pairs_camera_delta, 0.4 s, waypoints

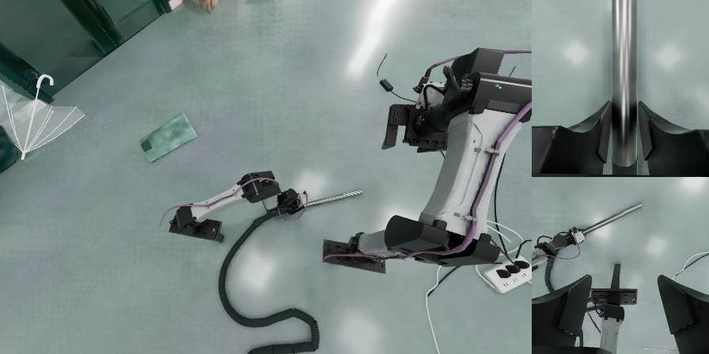R 379 -86 532, 15 0 99, 98 13 -15, 87. L 183 172 1092, 77 12 62, 23 86 -45, 34. Camera 1105, -10 -44 -89

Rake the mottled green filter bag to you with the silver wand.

R: position x=+0 y=+0 z=+0 | L: position x=+33 y=-46 z=-40 rotation rx=+3.4 ry=+7.3 rz=-4.6 grip=-34
